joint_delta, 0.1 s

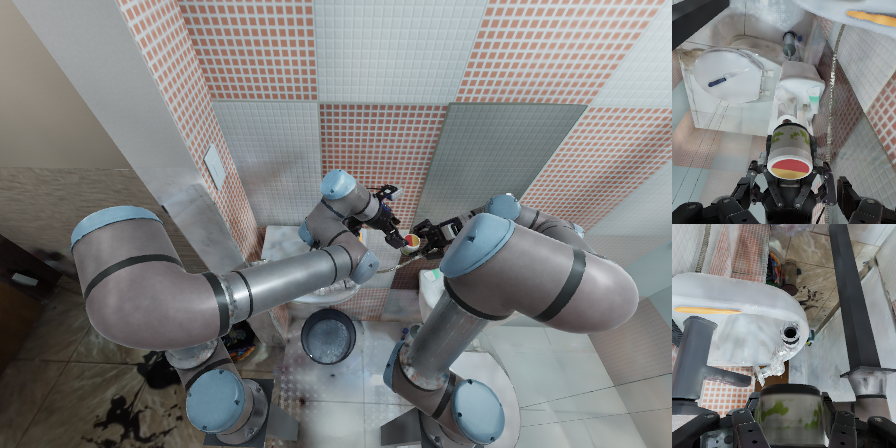R joints 58 -77 108 -69 -49 -152, 449 -205 180, -15 88 -46, -98 -18 0, 55. L joints 40 -83 111 -156 -110 24, 442 -164 265, 12 -66 -74, 98 18 0, 78. Camera -78 17 940, 63 2 -78, 3 -100 0

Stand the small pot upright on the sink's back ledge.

R500500500500500500460 L490528500470506492501
